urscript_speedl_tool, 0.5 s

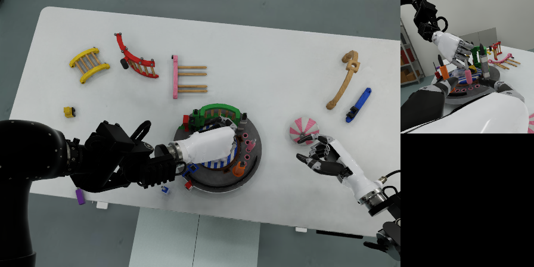R 222 685 169, -96 -9 28, 25 22 94, 29, tips -25 134 201, -32 180 214, -39 127 163, -60 130 156, -82 134 150. L 28 736 221, 6 86 50, 99 0 -12, 64, tips 27 103 189, 27 198 197, 37 127 148, 58 132 142, 80 136 135. Camera 773, -1 96 29, 100 1 0

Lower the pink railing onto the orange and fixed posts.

speedl(in_tool([0.000, 0.000, 0.000, 0.00, 0.00, 0.00]), a=5) # right
rq_move(160) # right
set_thumb([0.000, 0.000, 0.000]) # right
set_index([0.000, 0.000, 0.000]) # right
set_middle([0.000, 0.000, 0.000]) # right
set_ring([0.000, 0.000, 0.000]) # right
set_little([0.000, 0.000, 0.000]) # right
speedl(in_tool([0.000, 0.000, 0.015, 0.00, 0.00, 0.00]), a=5) # left
rq_move(62) # left
set_thumb([0.000, 0.000, 0.000]) # left
set_index([0.000, 0.000, 0.000]) # left
set_middle([0.000, 0.000, 0.000]) # left
set_ring([0.000, 0.000, 0.000]) # left
set_little([0.000, 0.000, 0.000]) # left
